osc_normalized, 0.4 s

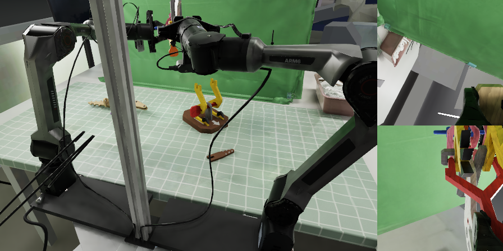R 237 -1 423, 88 47 10, -47 88 1, 19. L 496 141 340, 66 -74 -12, 37 19 91, 24. Camera -390 -207 531, 81 25 -54, 29 -96 0

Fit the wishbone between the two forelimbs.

[0.014, 0.012, -0.002, 0.013, 0.008, -0.001, 1.00, 0.000, 0.000, 0.000, 0.000, 0.000, 0.000, 1.00]
